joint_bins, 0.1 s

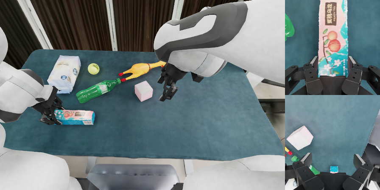R joints 13 -25 1 -157 28 133 38, 356 -100 221, -2 34 -94, -100 -3 1, 85. L joints -3 8 25 -157 -46 148 108, 326 357 32, 1 -34 -94, -100 -3 0, 59. Camera -69 -33 729, 62 1 -79, 4 -100 2

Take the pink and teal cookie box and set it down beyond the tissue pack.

128 128 128 128 128 128 128 255 128 121 131 127 140 126 120 254
